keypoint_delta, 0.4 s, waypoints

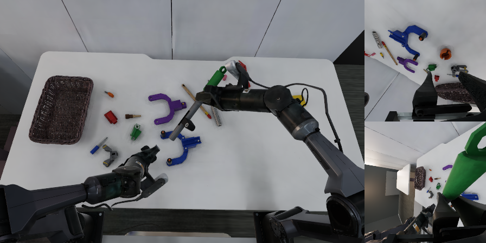R 77 601 348, -74 57 36, 63 77 8, 22. L -121 762 206, -3 87 49, -78 28 -56, 67. Camera 903, 2 91 41, 100 -3 0

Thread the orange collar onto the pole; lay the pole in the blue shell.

R500500500514517503486483499 L521575500437473493463523483
